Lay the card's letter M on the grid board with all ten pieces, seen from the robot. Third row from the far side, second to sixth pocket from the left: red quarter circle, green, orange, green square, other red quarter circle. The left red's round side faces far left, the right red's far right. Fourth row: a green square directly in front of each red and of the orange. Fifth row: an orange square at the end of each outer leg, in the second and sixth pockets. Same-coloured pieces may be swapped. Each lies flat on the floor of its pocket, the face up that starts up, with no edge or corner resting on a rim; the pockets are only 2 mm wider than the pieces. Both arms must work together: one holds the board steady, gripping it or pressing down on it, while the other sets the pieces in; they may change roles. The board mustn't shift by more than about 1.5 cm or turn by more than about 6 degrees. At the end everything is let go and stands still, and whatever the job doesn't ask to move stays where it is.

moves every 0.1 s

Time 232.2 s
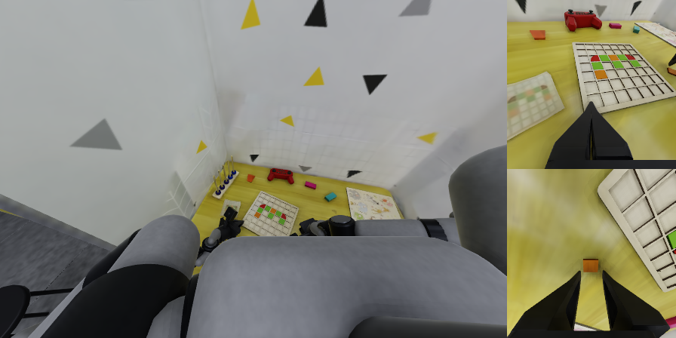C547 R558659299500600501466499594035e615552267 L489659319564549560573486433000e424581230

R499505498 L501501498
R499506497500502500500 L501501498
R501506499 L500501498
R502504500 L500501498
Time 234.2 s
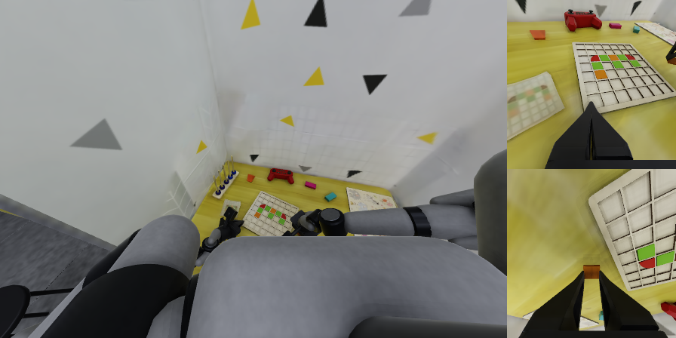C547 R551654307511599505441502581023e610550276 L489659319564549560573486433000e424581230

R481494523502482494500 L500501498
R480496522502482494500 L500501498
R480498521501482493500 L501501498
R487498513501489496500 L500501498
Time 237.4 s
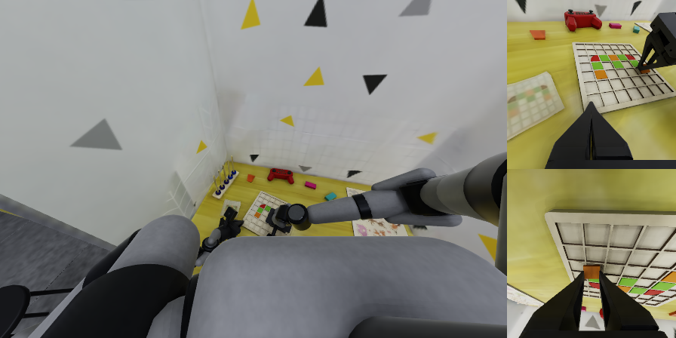C547 R533659315523596515413513548024e593558290 L489659319564549560573486433000e424581230

L500501498
L500501498
L501501498
L501501498
L500501498
L500501498
R499500501 L501501498
R497500501 L500501498
R495500501 L500501498
R493499499 L500501498
R494500498 L501501498
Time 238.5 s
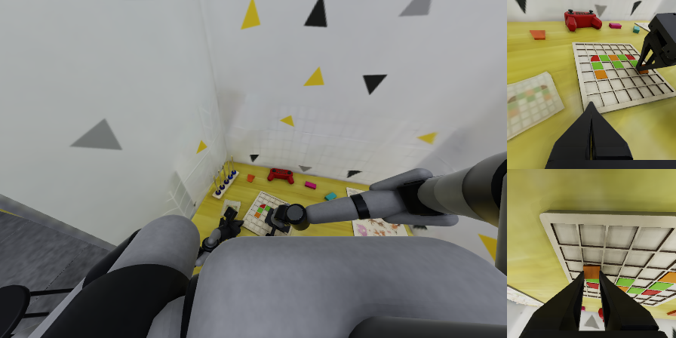C547 R532659315522596516413512548024e592558290 L489659319564549560573486433000e424581230

R495499498 L500501498
R496500498 L500501498
R497499499 L500501498
R498499499 L501501498
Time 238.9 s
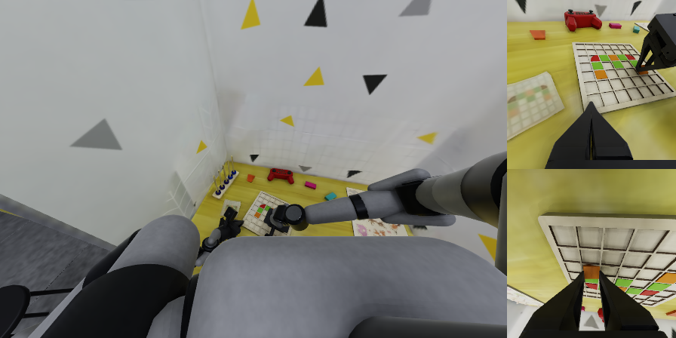C547 R531659315523596516413513548024e592559290 L489659319564549560573486433000e424581230

R498499499 L500501498
R498499499 L500501498
R497499499 L501501498
R497499499 L501501498
R498499499 L500501498
R498499499 L500501498
L501501498
L501501498
R499499500500500500514 L500501498
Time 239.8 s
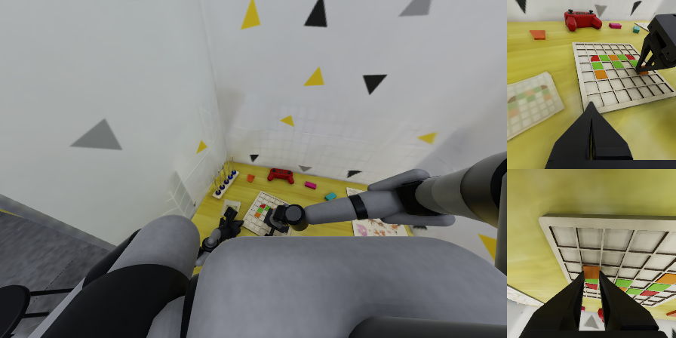C547 R531659315523596515413513548025e592559290 L489659319564549560573486433000e424581230

R499499500500500500508 L500501498
L501501498
R503499500 L500501498
R503500501 L500501498
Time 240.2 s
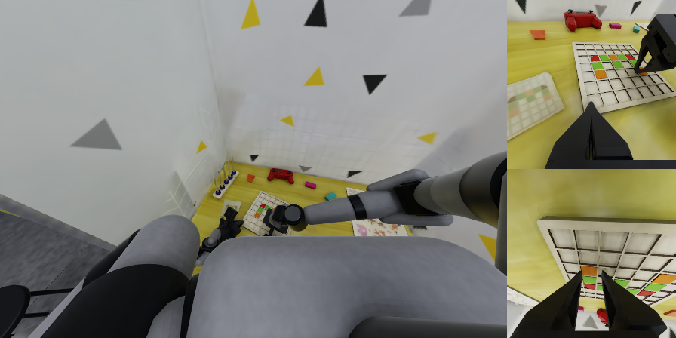C547 R530659315522596516413512548032e592559290 L489659319564549560573486433000e424581230

R503499501 L501501498
R501496500 L501501498
R501493501 L500501498
R506487500497500503513 L502498499
R510481498495500507513 L503494500
R517474501493500511523 L503486500
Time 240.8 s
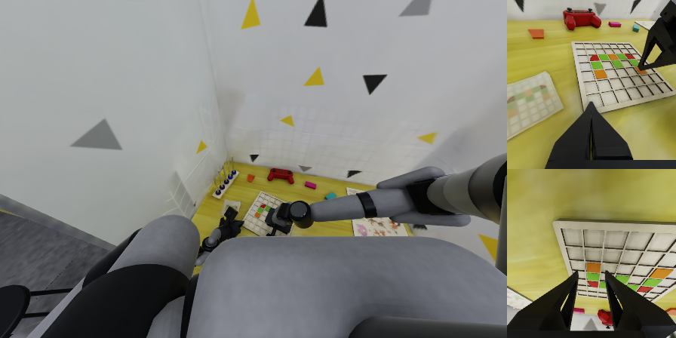C547 R531655313515598510412509546047e596555288 L489659318564550558573486433000e423580231

R520470501491501514517 L503478501
R521470500493501511524 L499469501502500499530
R522472500495501507517 L496462503503500499530
R514478499497501504524 L490466502503500500540
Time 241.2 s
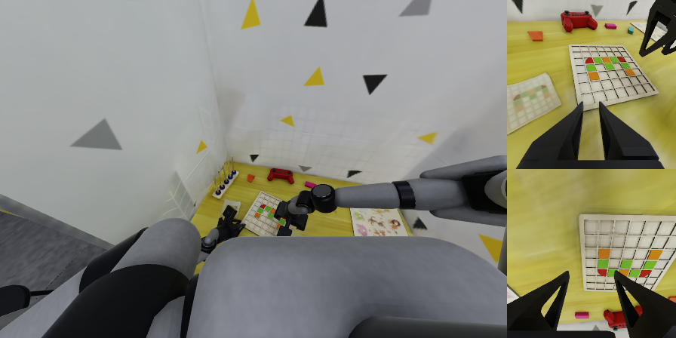C547 R538645312502600501411501546077e606543283 L489651315564552556572483433031e417573233

R511483502500501502517 L490470502504499499535
R504490501500500501509 L494481503503499499523
R501495499 L499487506503500499509
R500497499 L502488510504499499500
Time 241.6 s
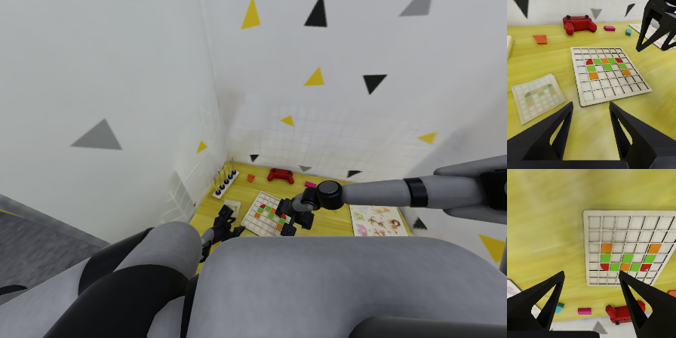C547 R540642313501600501412501547089e608540281 L486648313564553556572484433059e413566236

R500497500 L502488510504499498500
R499497499 L502487510504499498500
R500497500 L502488510504499499500
R500497500 L502490508503499499500
L500494505
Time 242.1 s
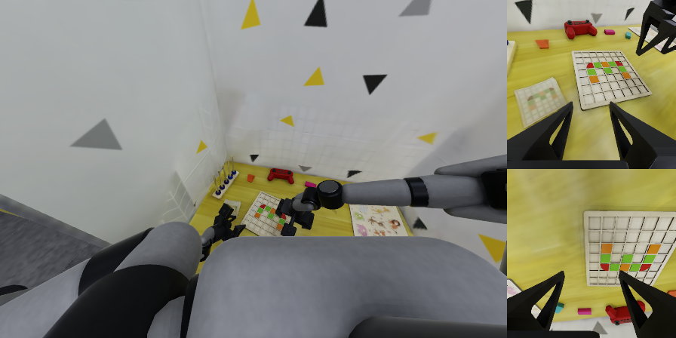C547 R540641312501600500412501547089e608540281 L487646314564551558572485433059e413566236

L500496503
L500498502
L500498501
hold
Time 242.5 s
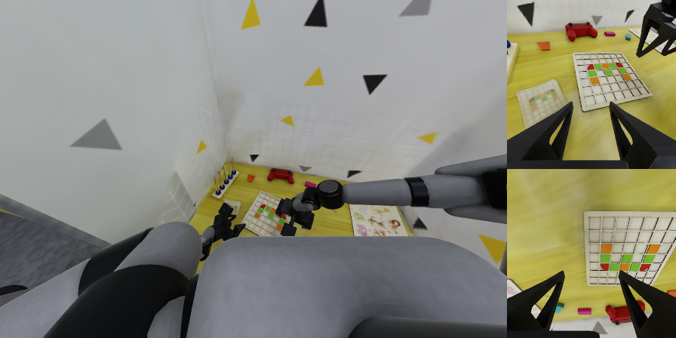C547 R540641312501600500412501547089e608540281 L487645315564550558573485433059e413566235

hold
hold
hold
hold
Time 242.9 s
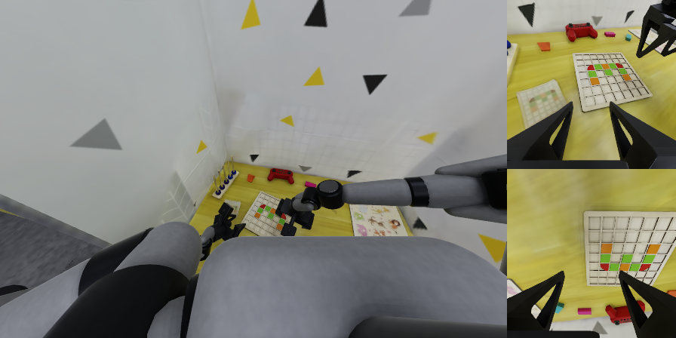C547 R540641312501600500412500547089e608540281 L487645315564550558573485433059e413566235

hold
hold
hold
hold
